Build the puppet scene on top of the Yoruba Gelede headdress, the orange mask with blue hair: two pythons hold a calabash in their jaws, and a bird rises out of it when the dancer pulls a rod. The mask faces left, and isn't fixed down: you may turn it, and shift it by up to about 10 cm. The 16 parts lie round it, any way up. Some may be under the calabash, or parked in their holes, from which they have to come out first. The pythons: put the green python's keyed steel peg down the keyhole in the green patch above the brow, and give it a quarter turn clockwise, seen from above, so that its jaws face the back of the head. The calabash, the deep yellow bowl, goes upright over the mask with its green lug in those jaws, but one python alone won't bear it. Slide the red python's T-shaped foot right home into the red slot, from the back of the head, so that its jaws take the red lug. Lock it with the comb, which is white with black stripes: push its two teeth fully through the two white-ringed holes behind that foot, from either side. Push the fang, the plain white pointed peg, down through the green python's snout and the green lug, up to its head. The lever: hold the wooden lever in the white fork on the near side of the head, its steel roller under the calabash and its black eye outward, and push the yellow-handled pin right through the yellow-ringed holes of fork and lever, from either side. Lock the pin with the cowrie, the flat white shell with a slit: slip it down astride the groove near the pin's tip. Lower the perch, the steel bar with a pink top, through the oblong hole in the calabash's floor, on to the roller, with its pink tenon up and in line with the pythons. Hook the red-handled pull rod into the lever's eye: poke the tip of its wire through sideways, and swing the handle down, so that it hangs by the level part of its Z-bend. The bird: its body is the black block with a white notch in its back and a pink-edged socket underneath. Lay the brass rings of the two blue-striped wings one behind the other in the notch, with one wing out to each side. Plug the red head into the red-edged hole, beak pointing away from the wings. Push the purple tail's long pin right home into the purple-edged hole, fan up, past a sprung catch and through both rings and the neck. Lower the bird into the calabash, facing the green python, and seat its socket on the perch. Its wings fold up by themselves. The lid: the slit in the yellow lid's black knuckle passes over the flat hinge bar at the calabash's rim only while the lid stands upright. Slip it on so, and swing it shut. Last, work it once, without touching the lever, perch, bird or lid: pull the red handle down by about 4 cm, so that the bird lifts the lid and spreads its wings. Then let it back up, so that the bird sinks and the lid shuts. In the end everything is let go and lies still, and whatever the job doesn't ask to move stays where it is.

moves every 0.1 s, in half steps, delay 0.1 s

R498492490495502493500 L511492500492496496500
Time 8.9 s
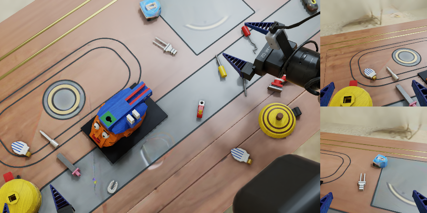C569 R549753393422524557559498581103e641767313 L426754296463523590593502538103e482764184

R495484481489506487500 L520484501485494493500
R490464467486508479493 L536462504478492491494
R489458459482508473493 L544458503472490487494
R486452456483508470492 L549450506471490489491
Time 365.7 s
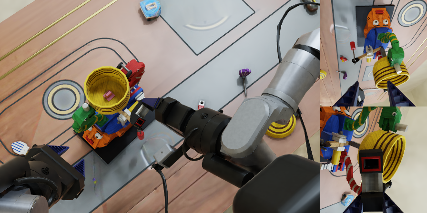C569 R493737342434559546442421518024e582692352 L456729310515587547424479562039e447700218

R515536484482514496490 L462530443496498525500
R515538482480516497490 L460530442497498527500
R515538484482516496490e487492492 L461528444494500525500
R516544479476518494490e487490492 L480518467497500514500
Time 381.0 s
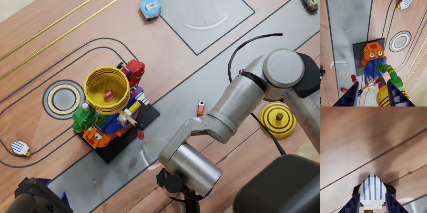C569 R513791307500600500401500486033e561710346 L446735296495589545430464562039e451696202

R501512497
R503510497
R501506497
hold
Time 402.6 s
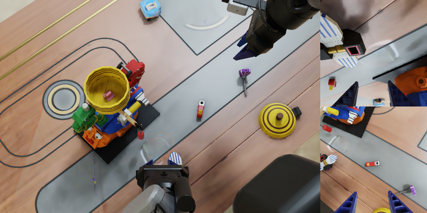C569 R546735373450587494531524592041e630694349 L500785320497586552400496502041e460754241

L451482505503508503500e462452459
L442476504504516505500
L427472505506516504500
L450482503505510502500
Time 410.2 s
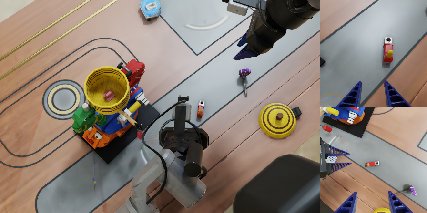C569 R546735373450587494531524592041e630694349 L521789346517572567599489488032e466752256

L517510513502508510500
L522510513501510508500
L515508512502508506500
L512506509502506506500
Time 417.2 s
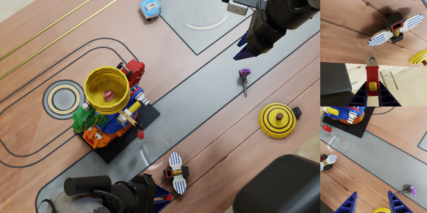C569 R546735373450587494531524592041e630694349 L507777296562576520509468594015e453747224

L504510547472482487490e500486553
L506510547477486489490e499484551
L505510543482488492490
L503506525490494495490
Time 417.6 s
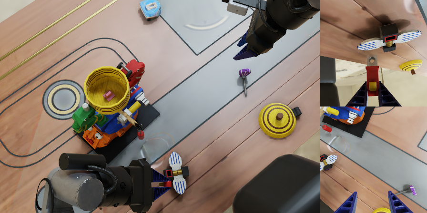C569 R546735373450587494531524592041e630694349 L508779305567573514495486599015e453746233

L503504520490496497490
L504504522490494497490
L504504522492494496490
L502504518492494496490e498486518
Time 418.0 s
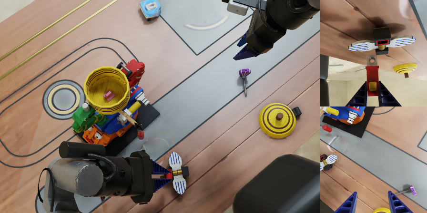C569 R546735373450587494531524592041e630694349 L508780309568572511491493599015e454746239

L502502516492496496490e498484518
L499502515493496498490
L502502516493496498490
L505502515495496498490
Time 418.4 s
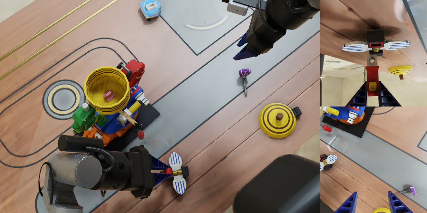C569 R546735373450587494531524592041e630694349 L508781312569571510487498599015e454744241

L503500509
L501500504
hold
hold
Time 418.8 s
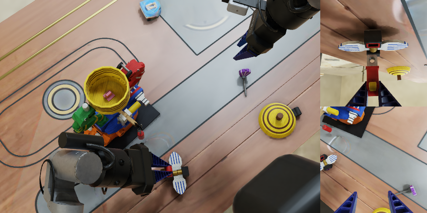C569 R546735373450587494531524592041e630694349 L509781313570571510486500599015e455744243

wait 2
L503504503
L503510503
L503514501499502498490
L502514499
L501508497
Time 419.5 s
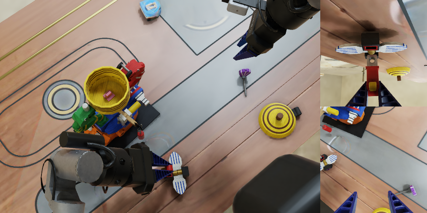C569 R546735373450587494531524592041e630694349 L509783314570571510487500599014e455745244

hold
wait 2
L502506499501500502490
L502510499499500504490
L501512497
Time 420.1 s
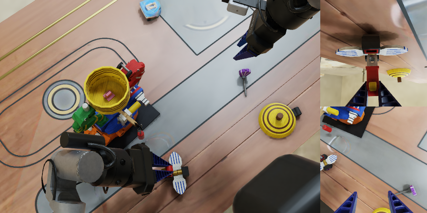C569 R546735373450587494531524592041e630694349 L509784314570571510487500599014e456745244

L500512500
L500512500
L500514500
L500508500
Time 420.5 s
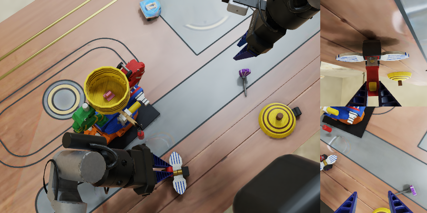C569 R546735373450587494531524592041e630694349 L509786314569572509487500599014e456746244

hold
hold
hold
L500506500
L500510500
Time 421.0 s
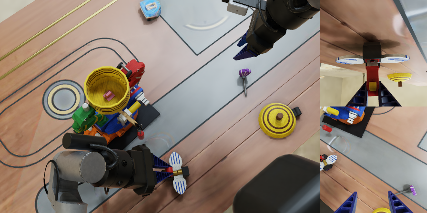C569 R546735373450587494531524592041e630694349 L509787314569572509487500599014e456746243

L502512499
L500512500
L500508500
hold
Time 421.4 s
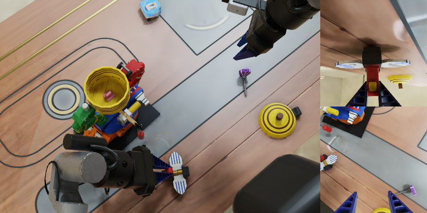C569 R546735373450587494531524592041e630694349 L509789314569572509487500599014e456747243

hold
hold
R506520504502496495500
R512540510506490487500
R519562512506486481491
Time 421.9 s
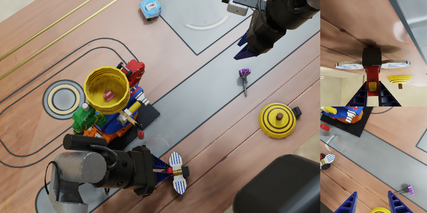C569 R546737374452588494529522593041e629694349 L509789314569572509487500599014e456747243

R520570514508484480491
R519560512507488483494
R519558510507486483494
R522564513508484480495
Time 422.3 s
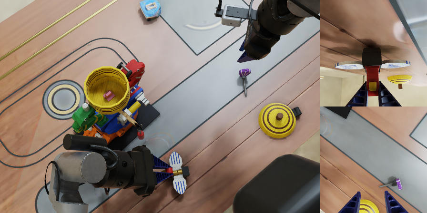C569 R550749377464593496522513597031e626696351 L509789314569572509487500599014e456747243

R519560510506486481500
R519560510506486481500
R521566511508484480500
R520560508505486483500
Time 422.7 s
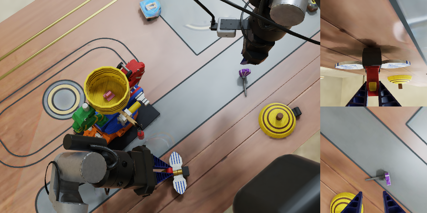C569 R554761381477597498513505599028e623699353 L509789314569572509487500599014e456747243

R519560510507486483500
R518560515508486482500
R516558509505486483500
R510534503503492490500
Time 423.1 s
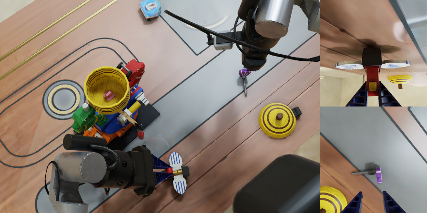C569 R559773384490599502504498600028e620703355 L509789314569572509487500599014e456747243

R508528504502494493500
R508528505504492492500
R510530503503494490500
R507524502502494493500
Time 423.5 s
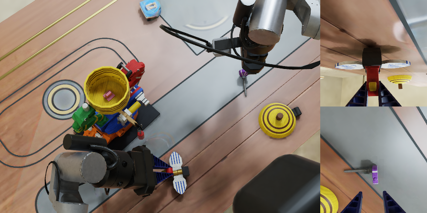C569 R560778385495600504499496600028e619705356 L509789314569572509487500599014e456747243

R505522502500494494500
R505518502501496496500
R505516502502498495500
R504516501
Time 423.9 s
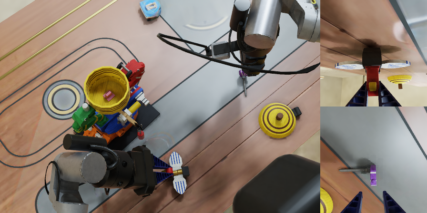C569 R562782386499600506496494600028e617706356 L509789314569572509487500599014e456747243

R502516499501496496500
R503514501
R502508499
R502504499
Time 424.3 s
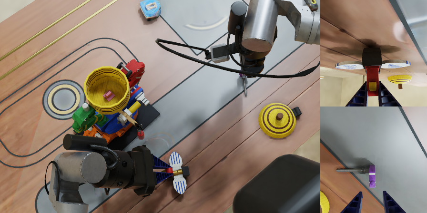C569 R562784386501600506494494600028e616707357 L509789314569572509487500599014e456747243

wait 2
R502514499
R503522501499500498500
R504532499499502496500
R501534502
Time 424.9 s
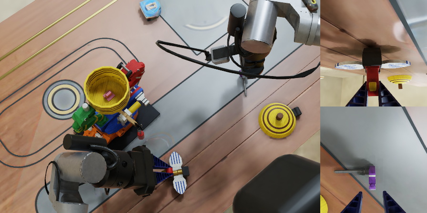C569 R563787386502600506494494600028e616708357 L509789314569572509487500599014e456747243

R503530501497502499500
R503524501
R500520500
R500516500
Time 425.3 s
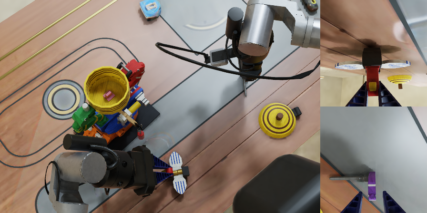C569 R563792387502600505495495600028e615710357 L509789314569572509487500599014e456747243

R500514500
R500510500
R500512500
R500514500
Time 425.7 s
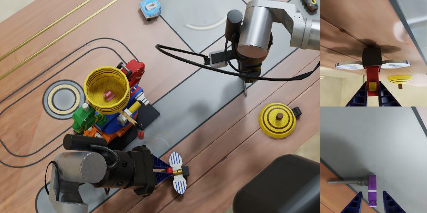C569 R563795387502600505495495600028e615711357 L509789314569572509487500599014e456747243

R502514499
R500508500500500500472
R500502500500500500472
R499500498500500500485
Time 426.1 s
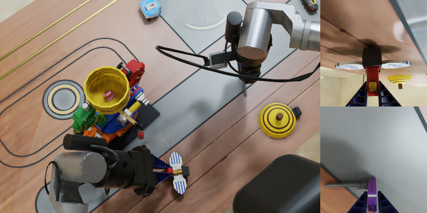C569 R563797387502600505495495600012e615712357 L509789314569572509487500599015e456747243

R499502498499502498492
R500502500499500498492
R500500500500500500492
hold
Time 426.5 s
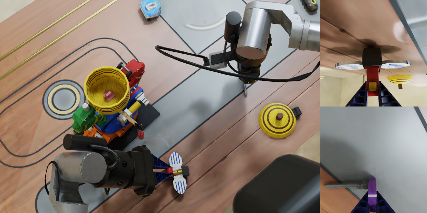C569 R563797387503600505495495600009e615712357 L509789314569572509487500599015e456747243

hold
hold
hold
R500484500
R500468500
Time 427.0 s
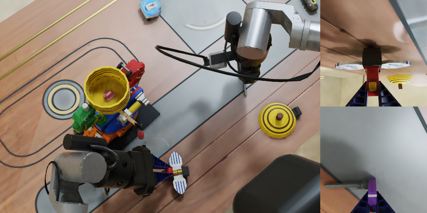C569 R563796387503600505495495600009e615712357 L509789314569572509487500599015e456747243

R493450488500508500492
R488444472501516502492
R480466456501526504492
R478490444501534502492
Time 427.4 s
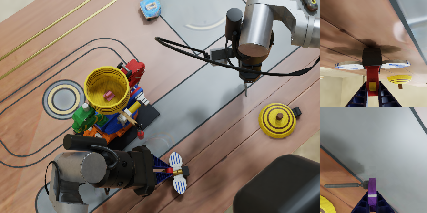C569 R562788383503600505506495600009e615709357 L509789314569572509487500599015e456747243

R476502434498534501492
R475504432499534503492
R476504434499534503492
R476504434499534503492
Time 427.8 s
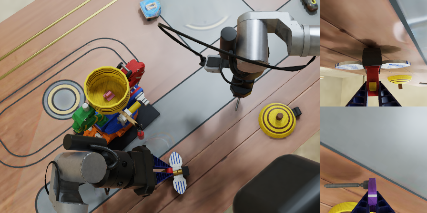C569 R559788370503600504533495594009e614708357 L509789314569572509487500599015e456747243

R474504433499534503492
R474504435499534503492
R474504435499534503492
R476504434499534503492
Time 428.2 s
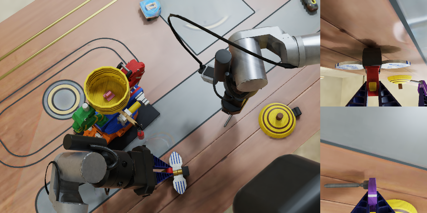C569 R554790357503600502558497581009e612709358 L509789314569572509487500599015e456747243

R475504432499534503492
R478504434499534503492
R478504434498534501492
R478504434498536501492
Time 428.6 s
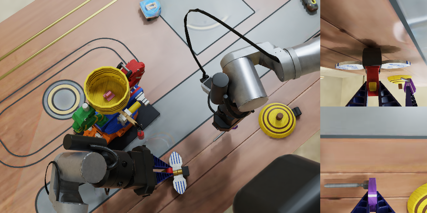C569 R550791344502600501578498562009e608711358 L509789314569572509487500599015e456747243

R476504434499536503492
R479506435501534502492
R480504439501530502492e468522501
R482504449499524503492e472522499
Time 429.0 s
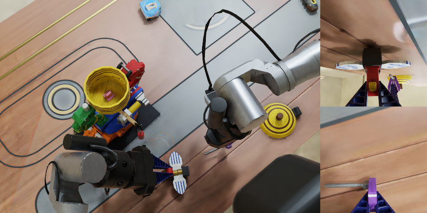C569 R546792331501600500592499538009e602712359 L509789314569572509487500599015e456747243

R485502459499520503492
R491500476500512500492
R491500480500508500492
R491502482500510500492
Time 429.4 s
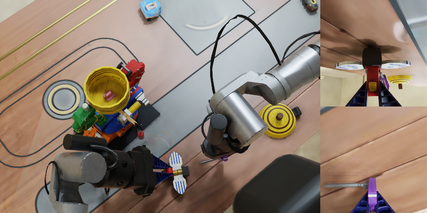C569 R543792324501600500597500525009e598715359 L509789314569572509487500599015e456747243

R493502479501510502492
R494500483501508502492
R495500485500506500492
R493500486500506500492
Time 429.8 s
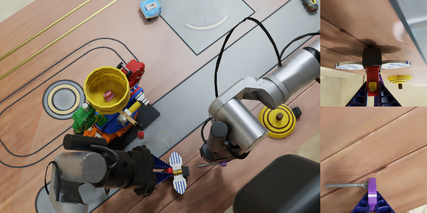C569 R542793321500600500598500518009e596716359 L509789314569572509487500599015e456747243

R493500486501506502492
R493500488501506502492
R497500491
R496500495
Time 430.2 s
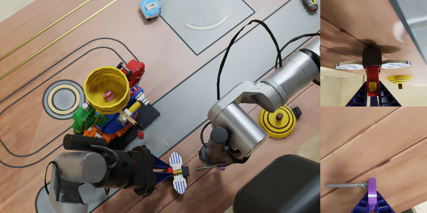C569 R542793318500600500599500513009e594716359 L509789314569572509487500599015e456747243

hold
hold
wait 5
R496498501
R490498502
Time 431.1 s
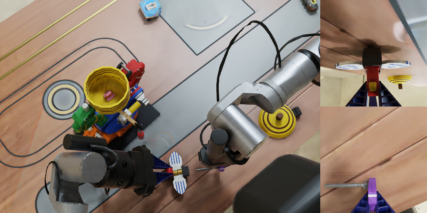C569 R541793318499600500599501513009e593716358 L509789314569572509487500599015e456747243

R489498500
R491496499497498499492
R491496499
R490496502
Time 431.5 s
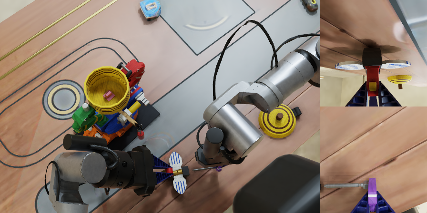C569 R539793318500600499599500513009e592716358 L509789314569572509487500599015e456747243

R494498500
hold
hold
hold
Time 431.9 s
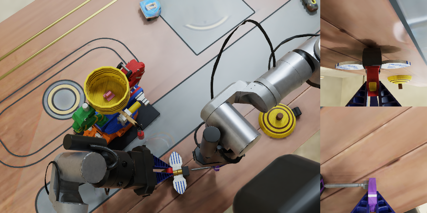C569 R538792318500600499599500513009e590716358 L509789314569572509487500599015e456747243

hold
R497500499
R496500499504502499492
R493500498
R491500499
R492500501
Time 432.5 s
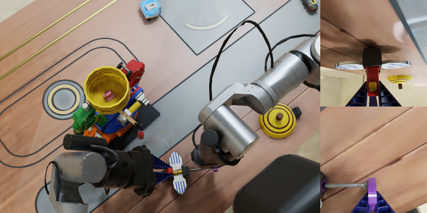C569 R537792317500600500599500513009e588716358 L509789314569572509487500599015e456747243

R492502501
R491502499
R489502500
R494500500
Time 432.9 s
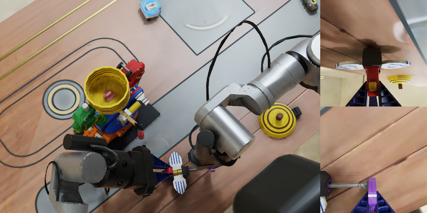C569 R535792317500600500599500513009e587717357 L509789314569572509487500599015e456747243

hold
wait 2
R498500501
R494500500
R489500500
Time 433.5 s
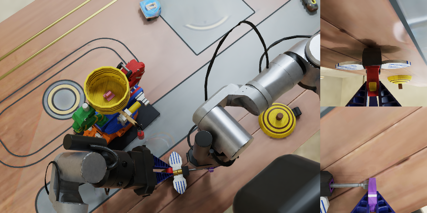C569 R534792317500600500599499513009e586717357 L509789314569572509487500599015e456747243

R485500499
R483500500
R483500500
R485500499
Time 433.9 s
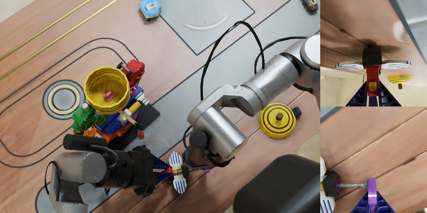C569 R531792317501600500599499513009e583717357 L509789314569572509487500599015e456747243

R485500499
R489500500
R489500500
R487500500
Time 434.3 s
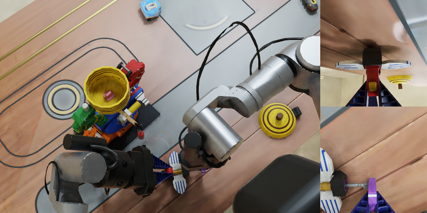C569 R529792316501600500599499513009e581717356 L509789314569572509487500599015e456747243

R489500500
R494500500
hold
hold
